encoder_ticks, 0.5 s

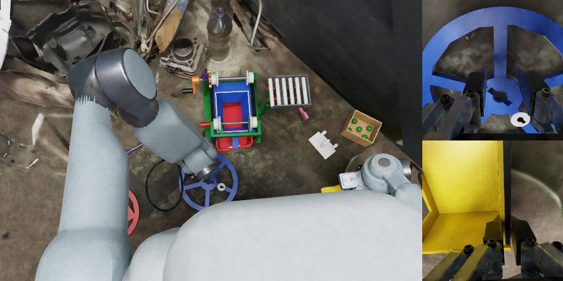R joints -95 43 23 103 -59 -19 -64, 168 -451 80, 1 -25 -97, 100 4 0, 9. L joints -15 -90 129 -91 157 -22 -13, 258 67 41, 0 -1 -100, 46 -89 1, 30. Camera 104 48 1194, 22 -2 -98, -9 -100 0
965,2543,2304,3216,1382,1830,1317,9,1878,1020,3510,1015,3833,1798,1897,30

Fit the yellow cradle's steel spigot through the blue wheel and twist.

965,2543,2304,3216,1382,1830,1317,0,1826,1129,3459,946,3765,1817,1934,34
